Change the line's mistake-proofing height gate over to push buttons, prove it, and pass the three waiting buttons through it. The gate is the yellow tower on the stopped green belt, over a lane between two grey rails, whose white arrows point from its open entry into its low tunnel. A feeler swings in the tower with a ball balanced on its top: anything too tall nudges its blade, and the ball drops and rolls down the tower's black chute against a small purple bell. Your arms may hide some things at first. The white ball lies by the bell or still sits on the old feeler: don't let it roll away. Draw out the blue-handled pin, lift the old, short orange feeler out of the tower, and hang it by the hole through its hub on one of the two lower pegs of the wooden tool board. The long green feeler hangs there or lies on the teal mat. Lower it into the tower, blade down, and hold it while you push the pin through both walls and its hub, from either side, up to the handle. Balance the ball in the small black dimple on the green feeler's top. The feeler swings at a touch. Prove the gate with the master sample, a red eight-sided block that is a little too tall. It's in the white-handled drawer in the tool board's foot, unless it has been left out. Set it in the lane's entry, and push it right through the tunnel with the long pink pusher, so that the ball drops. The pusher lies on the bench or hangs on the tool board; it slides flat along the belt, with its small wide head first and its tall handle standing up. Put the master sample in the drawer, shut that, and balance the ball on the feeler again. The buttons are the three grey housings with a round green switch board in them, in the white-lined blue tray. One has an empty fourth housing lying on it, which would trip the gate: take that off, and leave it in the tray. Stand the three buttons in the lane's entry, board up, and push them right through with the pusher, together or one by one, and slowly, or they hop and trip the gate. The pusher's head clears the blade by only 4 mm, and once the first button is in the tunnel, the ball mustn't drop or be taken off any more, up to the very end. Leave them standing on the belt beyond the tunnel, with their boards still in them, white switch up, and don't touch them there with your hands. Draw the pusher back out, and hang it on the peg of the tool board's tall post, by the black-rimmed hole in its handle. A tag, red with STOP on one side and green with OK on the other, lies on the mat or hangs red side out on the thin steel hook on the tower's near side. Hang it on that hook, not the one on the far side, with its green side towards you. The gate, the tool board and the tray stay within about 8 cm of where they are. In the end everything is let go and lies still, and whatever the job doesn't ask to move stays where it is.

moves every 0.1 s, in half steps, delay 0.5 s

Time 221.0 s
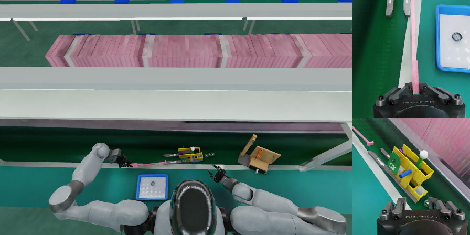C555 R551801355461560570560459568043e650716261 L417825369546589504508501400012e367721285

R497510492510494493500 L546492471500498498490
R498506496517490491500 L554490468500494498490
R499512492517490489500 L571486457500496494490
R500510494509494491500 L546490469
R498508494509494491505 L546490473500498496490
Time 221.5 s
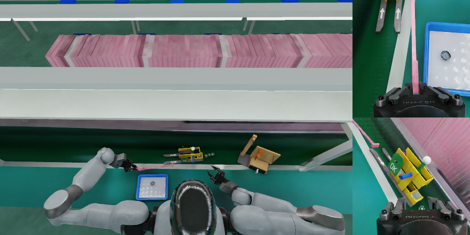C555 R550802354461554575553447566043e650716263 L428822362549587505509500400012e366717281

R498504496515490489505 L556488474500492496490
R497510492517490489500 L574486463500494496490
R500510494510494493500 L548492473
R499512492510492493500 L550492475500496496490
R498506496517490489500 L559490478500490496490
